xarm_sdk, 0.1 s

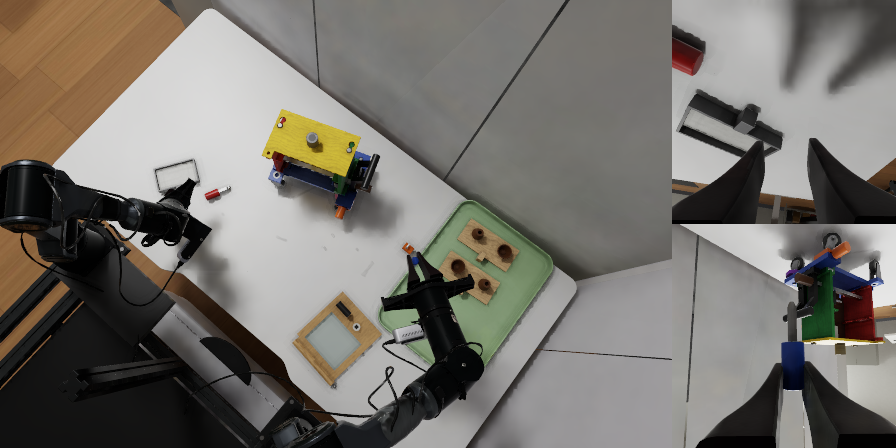R 399 -264 256, 51 70 -49, -81 59 -1, 14. L 183 239 58, 9 47 -88, -99 -7 -14, 31. Camera 204 -239 1191, 16 14 -98, 64 -77 0
right.set_servo_cartesian([398.8, -264.2, 256.0, -179.0, 60.7, -125.0])
right.set_gripper_position(122)
left.set_servo_cartesian([183.1, 238.6, 58.4, -171.1, 27.6, -81.8])
left.set_gripper_position(264)

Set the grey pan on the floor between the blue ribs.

right.set_servo_cartesian([399.0, -264.5, 255.9, -178.9, 60.7, -124.9])
right.set_gripper_position(0)
left.set_servo_cartesian([188.6, 244.7, 53.3, -172.3, 32.2, -93.5])
left.set_gripper_position(273)
